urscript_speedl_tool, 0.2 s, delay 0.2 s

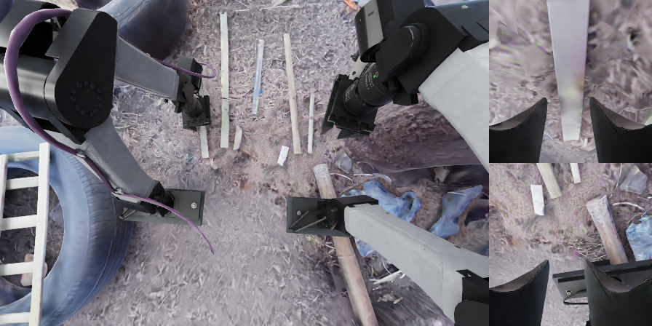R 184 410 141, 5 99 12, 96 -1 -30, 36. L -183 632 236, -2 99 13, 100 0 9, 44. Camera 639, -4 99 16, 100 4 0

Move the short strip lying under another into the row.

speedl(in_tool([0.000, 0.000, 0.000, 0.00, 0.00, 0.00]), a=5) # right
rq_move(147) # right
speedl(in_tool([0.005, 0.000, -0.007, 0.02, 0.00, 0.00]), a=5) # left
rq_move(255) # left
